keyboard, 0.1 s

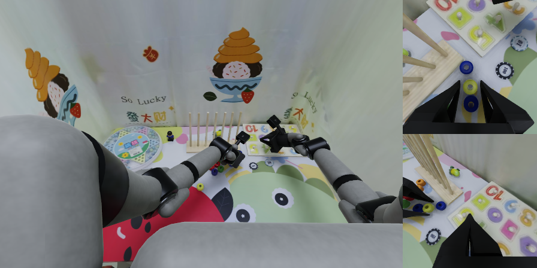R 275 612 547, -57 61 55, 70 1 72, 0. L 152 664 484, 41 82 41, 70 1 -71, 41. Base. Camera 682, 0 72 69, 100 0 0

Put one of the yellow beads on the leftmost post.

L> f2 s1 x41
